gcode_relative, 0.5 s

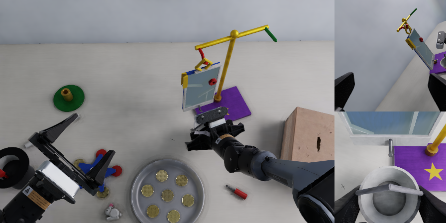R 370 -96 64, 66 25 -71, 36 -93 0, 70. L 235 161 303, 82 -57 -3, -44 -61 -66, 99. Camera 2 -2 862, 47 2 -88, 2 -100 -1

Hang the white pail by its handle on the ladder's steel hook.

T1 G91 G1 X23.7 Y8.7 Z3.0 A-0.4 B-0.2 C-0.3 S53.6
T2 G91 G1 X0.0 Y0.0 Z0.0 A0.0 B0.0 C0.0 S99.8
